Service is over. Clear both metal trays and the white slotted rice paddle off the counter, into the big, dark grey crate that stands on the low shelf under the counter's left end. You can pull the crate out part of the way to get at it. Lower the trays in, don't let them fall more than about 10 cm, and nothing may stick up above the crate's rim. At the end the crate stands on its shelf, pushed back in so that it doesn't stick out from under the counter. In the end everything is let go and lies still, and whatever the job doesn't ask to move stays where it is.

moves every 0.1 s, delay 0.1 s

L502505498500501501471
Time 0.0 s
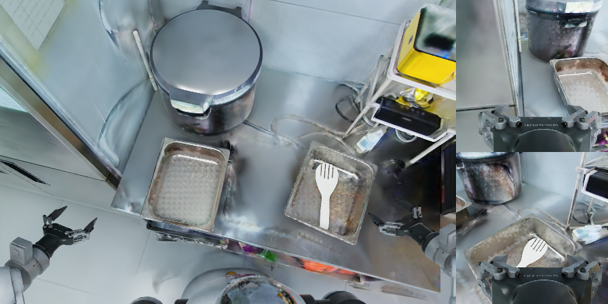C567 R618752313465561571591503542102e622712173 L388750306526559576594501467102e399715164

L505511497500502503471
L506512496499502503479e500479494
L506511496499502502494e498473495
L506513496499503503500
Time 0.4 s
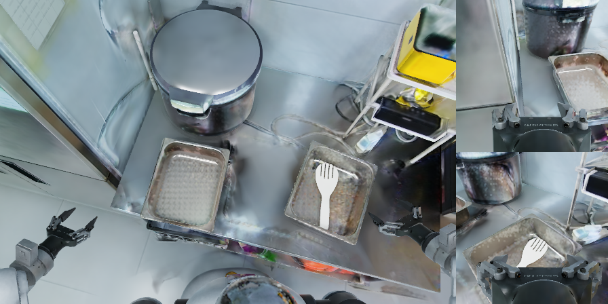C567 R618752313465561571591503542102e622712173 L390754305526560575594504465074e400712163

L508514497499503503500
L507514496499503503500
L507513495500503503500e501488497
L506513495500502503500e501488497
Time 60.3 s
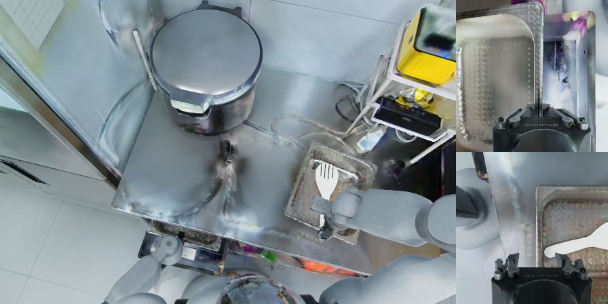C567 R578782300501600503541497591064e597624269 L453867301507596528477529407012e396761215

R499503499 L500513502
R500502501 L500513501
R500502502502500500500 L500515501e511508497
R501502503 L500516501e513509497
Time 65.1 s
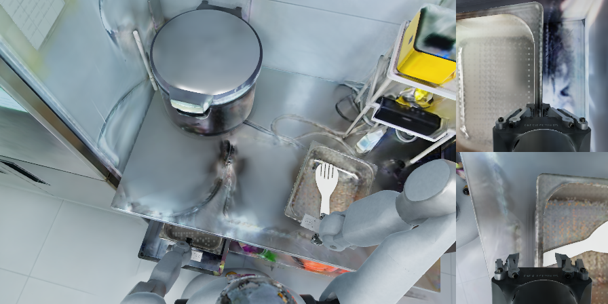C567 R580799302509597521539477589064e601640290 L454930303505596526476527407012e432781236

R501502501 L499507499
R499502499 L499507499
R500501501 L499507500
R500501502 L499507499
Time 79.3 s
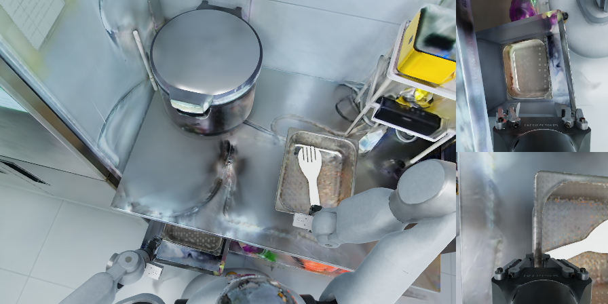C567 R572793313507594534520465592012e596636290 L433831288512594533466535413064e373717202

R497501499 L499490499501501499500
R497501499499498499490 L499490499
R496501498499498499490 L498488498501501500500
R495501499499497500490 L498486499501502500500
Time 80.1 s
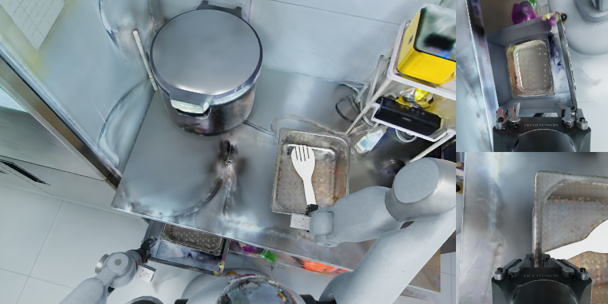C567 R569793314505594534514466593012e594636291 L430821287514593534463537415064e375710194

R495501500499497500490 L498486499
R497501500 L498490499501501500500
R497501500500498500490 L499490500
R496501499499498500490 L499487501500502499500
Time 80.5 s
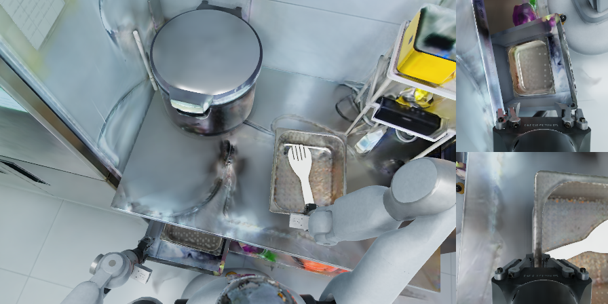C567 R568793314504594534511466593012e593636291 L429816287515593534461537416064e377708189

R495501499499497500490 L499485502
R496500499499497500490 L498485501501501500500
R496500500499497500490 L499486501501502500500
R496500500 L499486501
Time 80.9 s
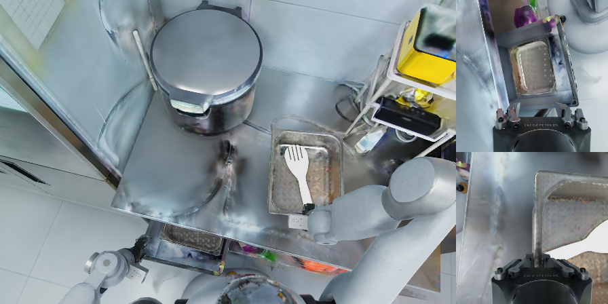C567 R567793314503594533508467594012e592636291 L428810287516593534459538417064e379708185

R495500501500497500490e503502500 L499485501500501499500
R495501500500497500490e504502500 L499485501500502499500
R496501499 L499490501
R497501499499498500490 L500490502501501500500
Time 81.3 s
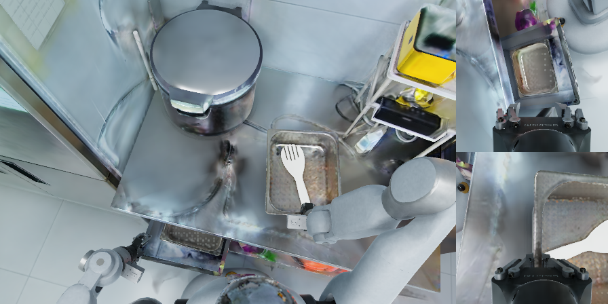C567 R565793315502594534504466594012e592636291 L428804288517592534457538418064e381707182

R497501499 L502488502500502500500
R496500500499497500490 L502486504e499497501
R496500500499497500490 L502485506501502499500
R496500500500497500490 L501486505501503499500
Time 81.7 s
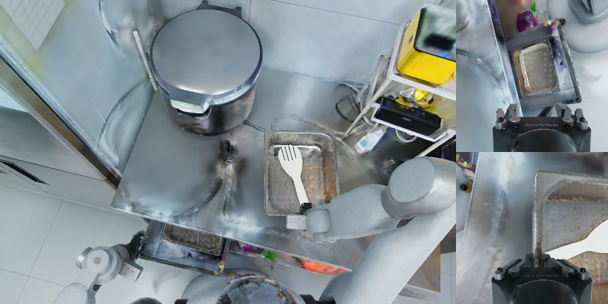C567 R564793315501594533502467594012e592636291 L428799289518592534456538419064e381707182

R496500501500497500490 L500486504
R495500500 L501486504500502500500
R495501500499497500490 L502485505
R497501499 L501490504501502500500
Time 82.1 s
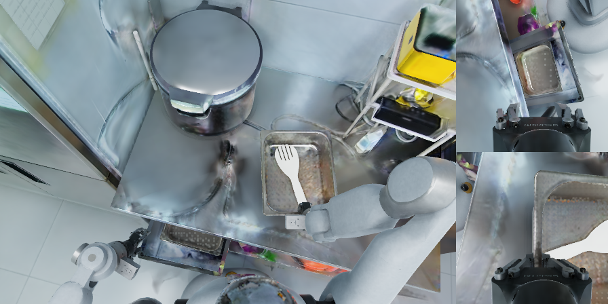C567 R562793315500594533498467594012e591636291 L428794290520592533453538420064e381707182

R497501499e504502500 L503491506
R497501499499498500490e505502500 L505489507500502500500
R495501499499497501490 L505487509500503500500
R496500500499497500490 L505488508501503500500
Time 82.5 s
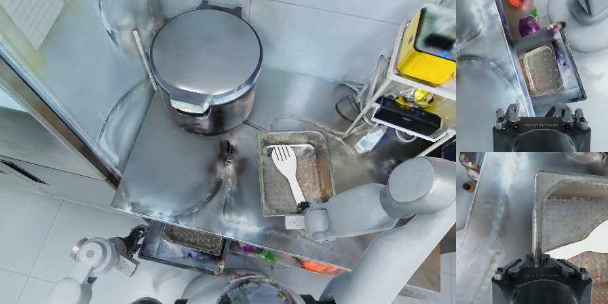C567 R561793315499595532495468594012e592636292 L430790292521592532451538422064e379708185

R496500500 L504488508
R496500500500497500490 L505488508500502500500
R496500500500497500490 L505487509500503500500
R497501499499498500490 L504488509
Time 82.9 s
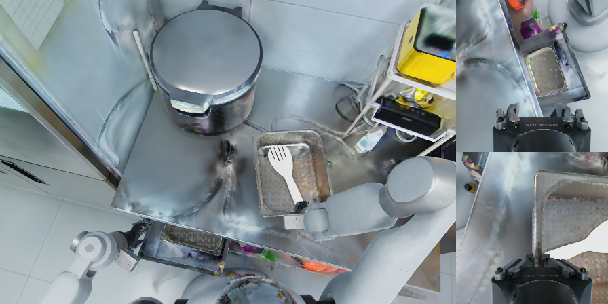C567 R560793316497595532492468594012e591636292 L432785295522592532448538424064e377709190

R498501499 L502492506500501500500
R496501500500497500490 L504493506500502500500
R495501500500496500490e503502500 L507492508
R495501499499496500490e504502500 L508491510500502501500
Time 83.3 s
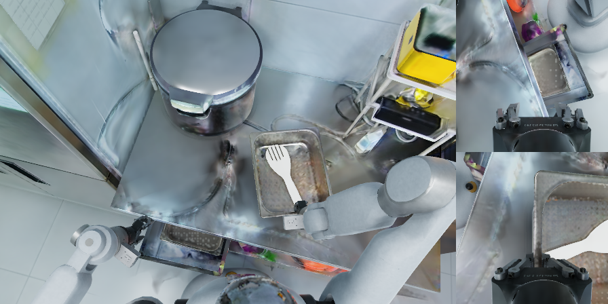C567 R559793316497595532489468594012e590636292 L434781298523592531446538425064e374708195

R495501499499497500490 L508491509500503501500
R495500500499497500490 L508491509
R495500500499497500490 L507491509500502500500
R496500500 L504494506e496491512
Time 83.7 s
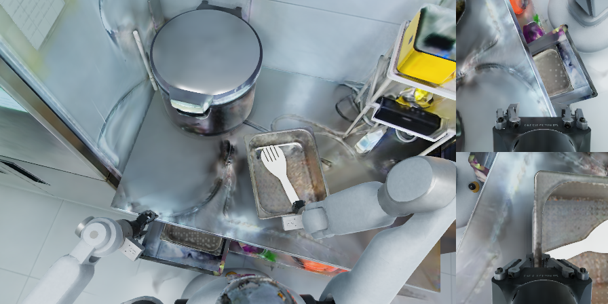C567 R557793316495595531484469594012e591636292 L437778301523593530443537427064e370707203

R496500501500497500490 L505496506e496490513
R495500500499496500490 L510496506500501500500
R494501499499496500490e503502500 L512495507500502500500
R495500501500496500490e504503500 L512494508500502500500
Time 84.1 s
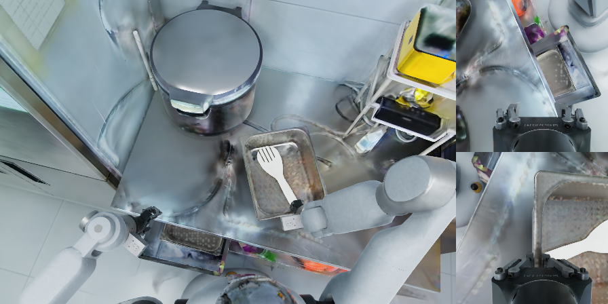C567 R556793316494595530480469593012e590636292 L440776303523593529442537428064e368703210

R493500501499496500490 L511494508500502500500
R494501499499496500490 L511494508500502501500
R493501500499495500490 L511495508
R495501500499497500490 L508496506500501500500
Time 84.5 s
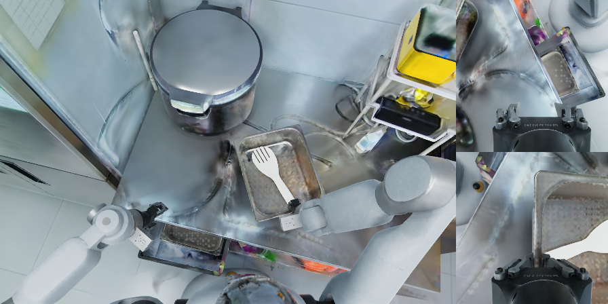C567 R554793317492595530475469592012e590636292 L445774306523593528439536429064e366701220

R496501500499497500490e505503500 L509497506499501500500
R495501500500496500490e507504500 L511497507499501500500
R494500500500496500490 L512497507500502500500
R494500500499496500490 L513497507
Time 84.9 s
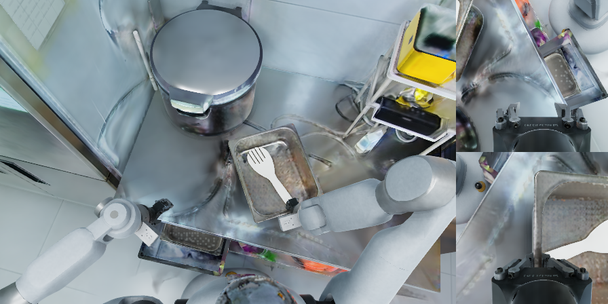C567 R552793317491595529470470590012e591637293 L449773309523594526438535430064e365698229

R494501499499496500490 L513497507500501500500
R494500501499495500490 L513497507
R494500500499495500490e504503501 L513496507500501500500
R495500500500497500490e507504500 L510497505
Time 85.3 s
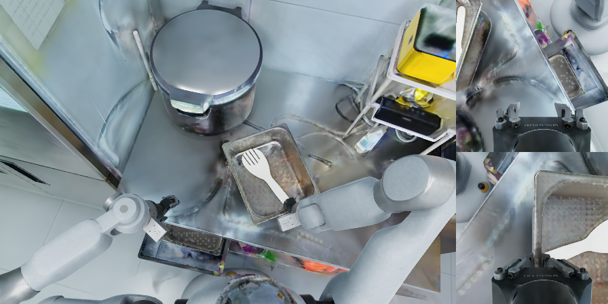C567 R550793318489596527464471589012e590637293 L455772311523594525436535431064e366695238

R495500501500498500490 L510498506500501501500
R495501500499496500490 L512499506
R494501500499495500490 L513499506500502500500
R494501500499496500490 L513499505
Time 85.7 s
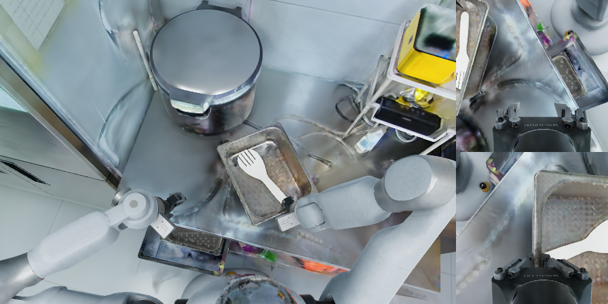C567 R548793318488596527460471587012e590637293 L459771313523594525435534432064e367692247

R495501499499496500490e505504501 L514499506
R494500499499496500490e507504501 L514500506499501500500
R494500500499496500490 L513500505
R495501500500497500490 L510499505
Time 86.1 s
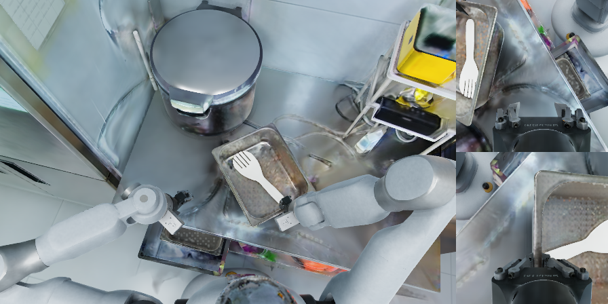C567 R547793318487596525455471585012e591638294 L465771315523594523433533433064e369689255

R495501500500497500490 L511500504500501501500
R495501499499496500490 L512500505
R494500499499495500490e505504501 L514500505
R495500500499496499490e506504501 L514501505499501500500
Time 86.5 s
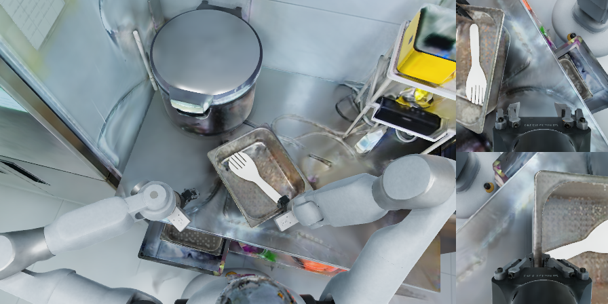C567 R545793319485596524450472582012e590638294 L470771317522595523432532434064e372687263

R494500500499497500490 L514501505
R494501501500496500490 L513500507
R494501500500496500490 L513500505500501500500
R495501499499496500490 L511500504
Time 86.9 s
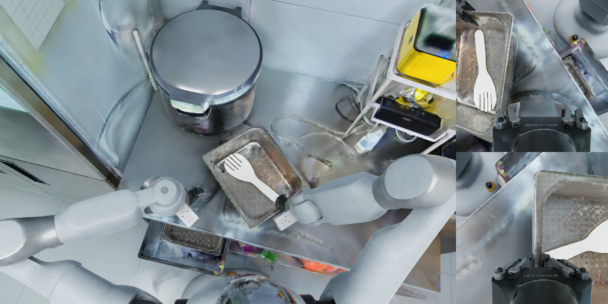C567 R543793319485596524446472579012e591639294 L476771318522595522431531434064e376685271

R495500499499497500490e505503501 L509500504
R496500499499497500490e506504501 L509500504
R496500499 L509500504499500501500
R496501499500498500490 L509500504
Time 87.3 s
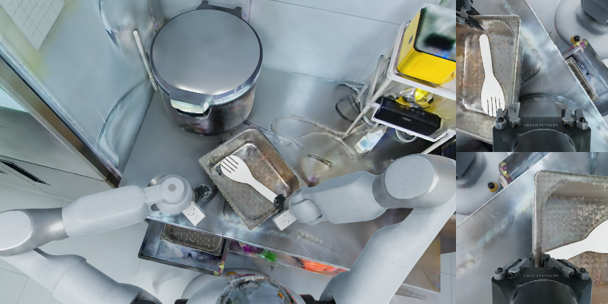C567 R542793319484596522442472577012e592639295 L480772320522595521430531435064e379684276

R496501499500497500490 L507500504
R496501499 L506501503
R497500500499498500490 L506500503500501500500
R497500499e505504501 L506500502
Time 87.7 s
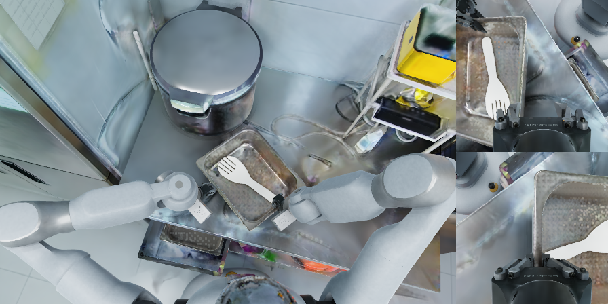C567 R541793319483596522440472575012e591639295 L482772321521596520430530435064e382683280

R497500499e506504501 L505500502
R497500499500499500490 L505500502
R497501499499498500490 L505500503
R497501499 L505500503
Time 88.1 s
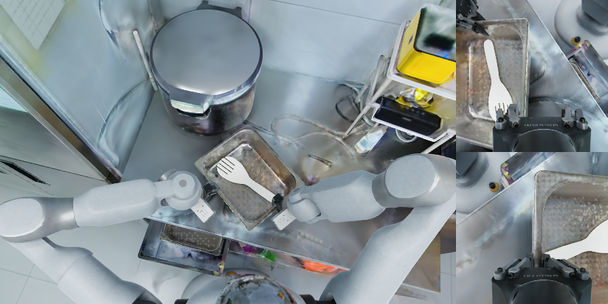C567 R540793320483596521439473574012e592640295 L484772321521596520429529436064e383683282

R497500499500498500490 L505500502
R498500499 L505500502
R497500498499498500490e504503501 L505500502
R497500498e505504501 L505500503500501500500e506493505
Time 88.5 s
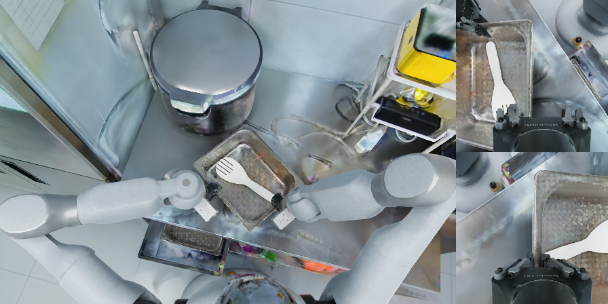C567 R540793320483596521437473573012e592640295 L486772322521596520429529436064e385682284

R496501499500499500490 L505500503e506492505
R497501499 L503500503
R497500498
R498500498
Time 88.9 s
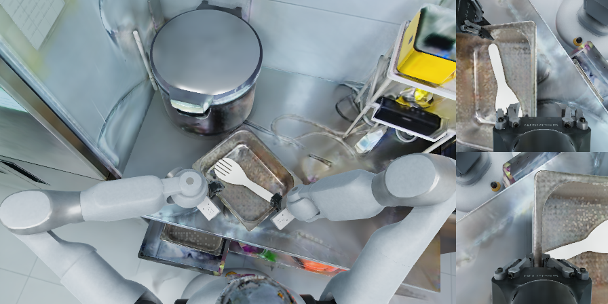C567 R539794320483596521436473572012e593641296 L488772322522596520428529437064e387681286

R498500498
R498500498
R498500498
R499500498
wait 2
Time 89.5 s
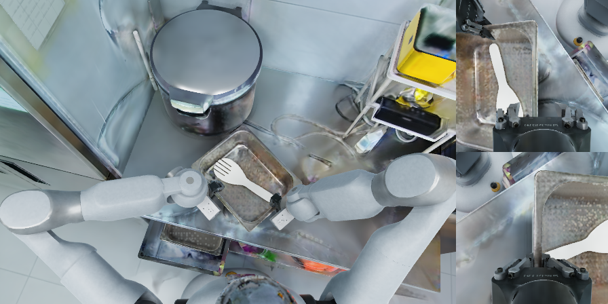C567 R539793320483596521436473572012e592641296 L488772323522596520429529436064e387681286

hold
L502506501
L503511502
L503512501
L503512501
L504514502
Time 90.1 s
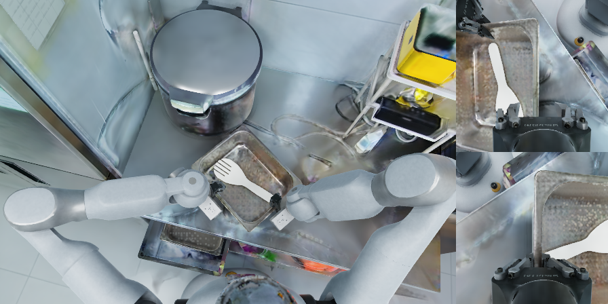C567 R539793320483596521436473572012e592641296 L489776323522596520429530436064e388682288

L503515501
L503514502
L503513502
L503512502
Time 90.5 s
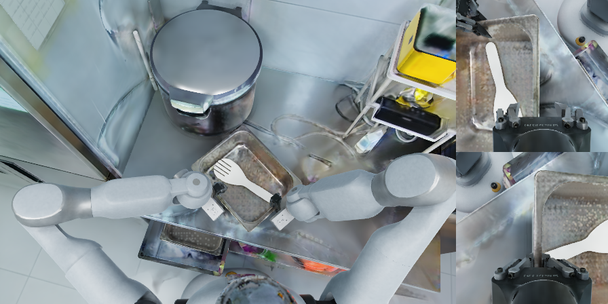C567 R539793320483596521436473572012e592641296 L491781324522596520429530436064e390684291

L503510501
L503509501e506499505
L503509501e506498505
L501505501
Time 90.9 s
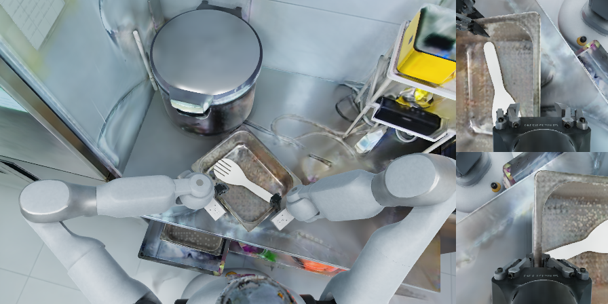C567 R539793320483596521436473572012e592641296 L492785325522596520429530436064e392685293

L501504500
L501506500
L501507500
L501506501
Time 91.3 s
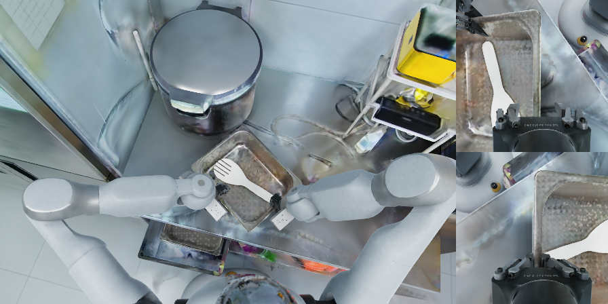C567 R539793320483596521436473572012e592641296 L493787325522596520429529436064e393685294

L502506501
L502506501
L501505500
L501505500499499500500
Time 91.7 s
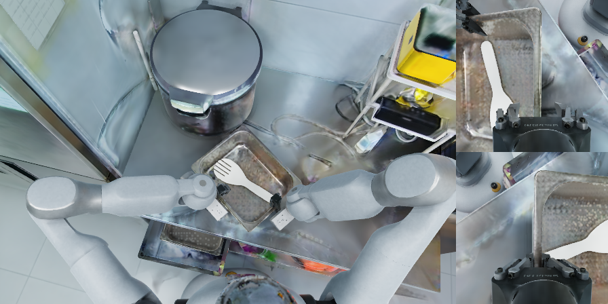C567 R539793320483596521436473572012e592641296 L493789326522596520429529436064e394686295

L501505501
L502505501e504497503
L502505500e505496503
L501505500
